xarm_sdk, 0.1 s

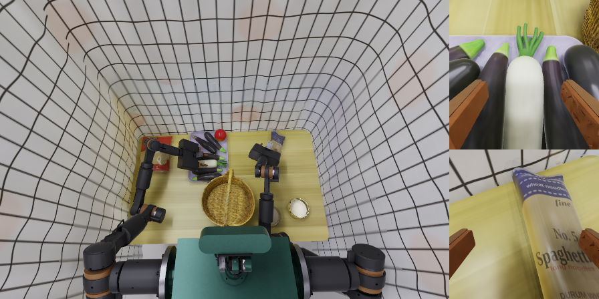R 557 -209 81, 69 -33 -65, -44 -90 0, 72. L 494 122 79, 1 -74 -67, -100 -2 0, 49. Camera 68 19 1155, 41 0 -91, -1 -100 -1
right.set_servo_cartesian([556.7, -208.9, 80.8, -179.6, -49.7, -26.4])
right.set_gripper_position(850)
left.set_servo_cartesian([493.6, 121.5, 79.1, 179.8, -47.7, -89.0])
left.set_gripper_position(575)

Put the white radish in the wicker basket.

right.set_servo_cartesian([557.0, -208.9, 82.5, -179.9, -50.8, -26.1])
left.set_servo_cartesian([493.6, 121.6, 78.8, 179.8, -47.7, -89.0])
left.set_gripper_position(574)
